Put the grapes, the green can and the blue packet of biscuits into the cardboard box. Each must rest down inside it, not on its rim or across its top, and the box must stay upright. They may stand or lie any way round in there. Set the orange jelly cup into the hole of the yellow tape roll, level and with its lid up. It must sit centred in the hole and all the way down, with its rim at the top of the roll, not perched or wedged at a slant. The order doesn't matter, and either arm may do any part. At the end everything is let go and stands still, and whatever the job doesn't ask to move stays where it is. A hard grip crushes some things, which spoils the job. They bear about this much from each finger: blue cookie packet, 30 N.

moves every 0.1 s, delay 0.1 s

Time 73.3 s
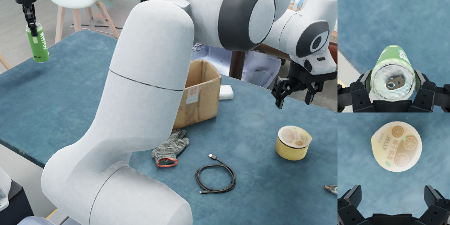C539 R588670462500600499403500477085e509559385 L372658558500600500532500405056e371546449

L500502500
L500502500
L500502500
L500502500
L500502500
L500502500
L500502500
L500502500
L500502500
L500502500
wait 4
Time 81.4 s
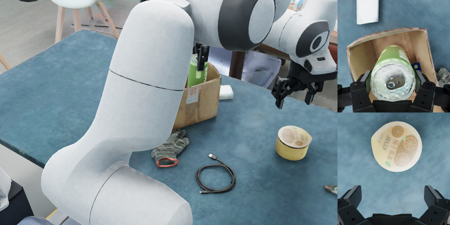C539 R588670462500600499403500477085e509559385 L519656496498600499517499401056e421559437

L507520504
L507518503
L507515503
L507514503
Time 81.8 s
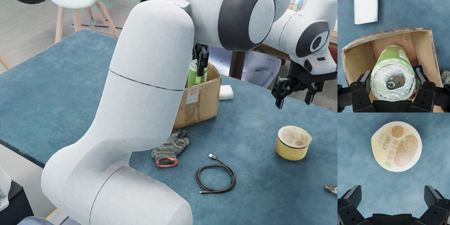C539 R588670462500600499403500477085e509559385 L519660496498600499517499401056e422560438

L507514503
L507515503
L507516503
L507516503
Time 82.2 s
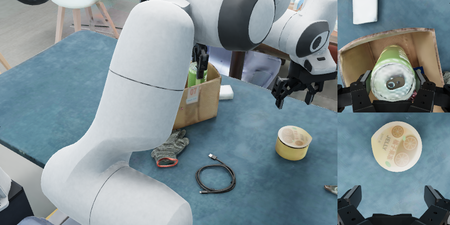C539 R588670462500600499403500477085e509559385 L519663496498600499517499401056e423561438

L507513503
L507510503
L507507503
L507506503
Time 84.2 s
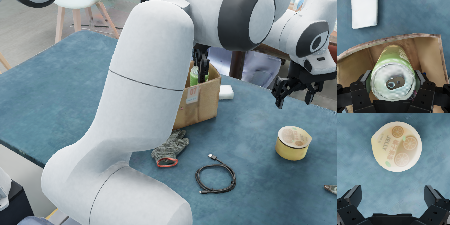C539 R588670462500600499403500477085e509559385 L521667497500600500516500401056e424563439

L500497500500500501513
L500497500500500501513
L499499500500500501506
L497502499
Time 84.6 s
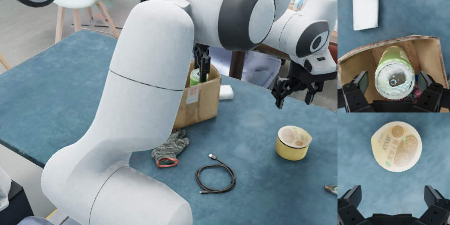C539 R588670462500600499403500477085e509559385 L521665497501600500516500401069e424563439

L496505498
L496494498
L497483499
L498465499500500501517
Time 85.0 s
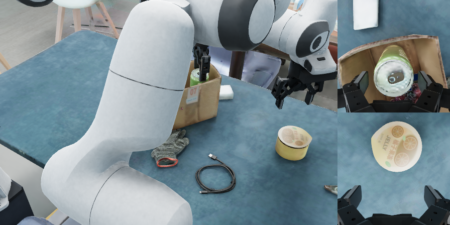C539 R588670462500600499403500477085e509559385 L521664497501600500516500401068e423562439

L499450500500500501517
L499447500500500500514
L498450500500500500505
L498468499
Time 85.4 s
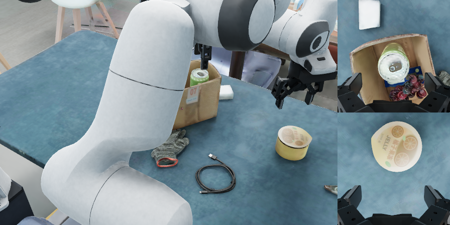C539 R588670462500600499403500477085e509559385 L521652497500600500516500401085e421559437

L498485499
L499498500
L499504500
L500504500
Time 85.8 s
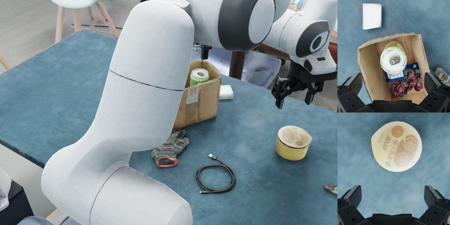C539 R588670462500600499403500477085e509559385 L521645497501600500516500401085e419557436

L500504501
L501503501
L501502501
hold
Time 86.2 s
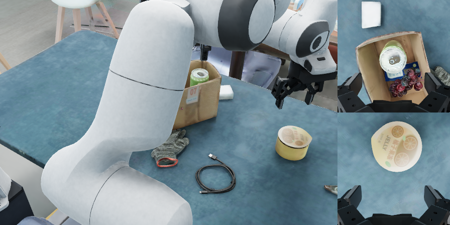C539 R588670462500600499403500477085e509559385 L520646496500600500516500401085e419557436

L502499501
L502499501
L502499501
hold
hold
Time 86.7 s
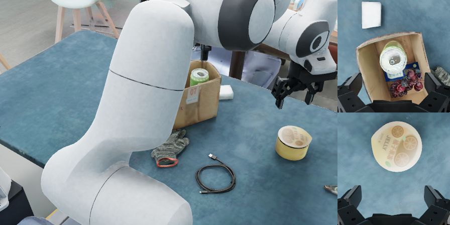C539 R588670462500600499403500477085e509559385 L521646497500600500516500401085e420558437

hold
hold
hold
hold
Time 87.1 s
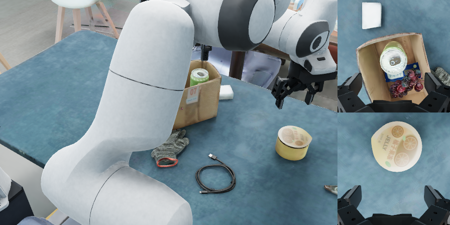C539 R588670462500600499403500477085e509559385 L521646497500600500516500401085e420558437

hold
hold
hold
hold
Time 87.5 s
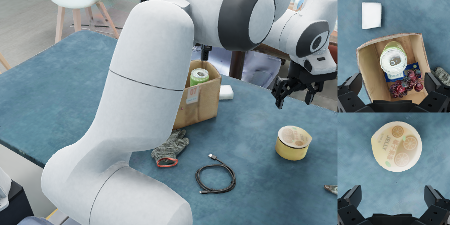C539 R588670462500600499403500477085e509559385 L521646497500600500516500401085e420558437

hold
hold
hold
hold
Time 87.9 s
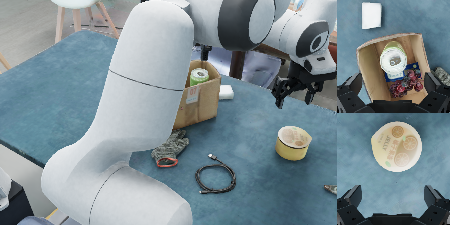C539 R588670462500600499403500477085e509559385 L521646497500600500516500401085e420558437

done
